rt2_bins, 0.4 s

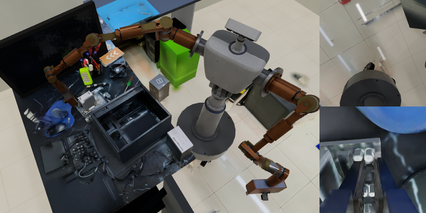R 662 -762 26, -13 4 -99, -27 -96 -1, 5. L 481 464 88, 13 1 -99, 65 -76 7, 84. Base. Camera 937 179 1285, -41 -31 -86, -61 80 0

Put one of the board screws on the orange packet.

0 128 127 174 127 128 129 250 128 128 128 128 128 128 1 128 128 128
